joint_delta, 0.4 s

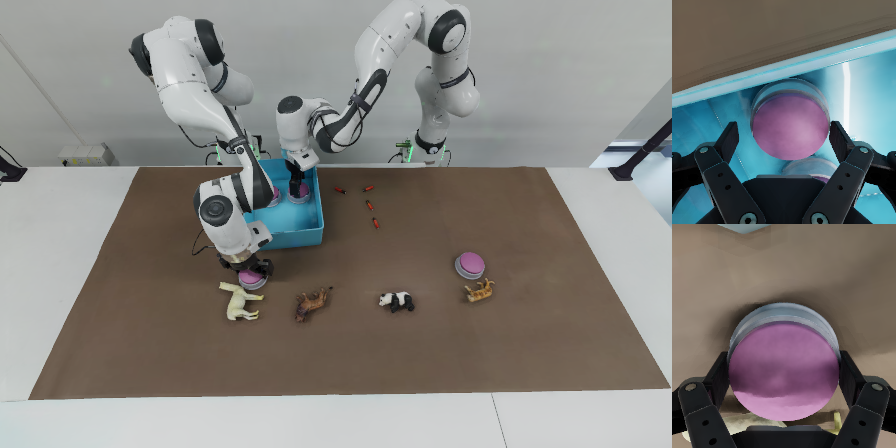R joints -3 28 18 -105 -8 129 -149, 611 -250 18, -7 2 -100, 19 98 1, 79. L joints -56 19 -10 -114 3 133 -145, 282 -122 38, -3 0 -100, 99 -16 -3, 88. Camera 1052 -27 891, -58 3 -81, 2 100 2

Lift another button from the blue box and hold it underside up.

R495500504499498502502460 L495509504507522504489500
